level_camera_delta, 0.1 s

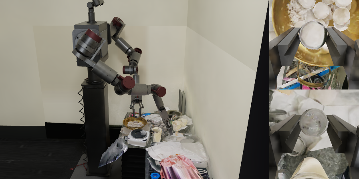R 246 887 1576, 35 94 6, 20 -1 -98, 35. L 18 863 1791, 2 98 -22, -99 0 -11, 36. Camera 955, 0 34 94, 100 0 0

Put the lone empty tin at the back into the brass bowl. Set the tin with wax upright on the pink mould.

R500494499500501500496 L502493501500500500495
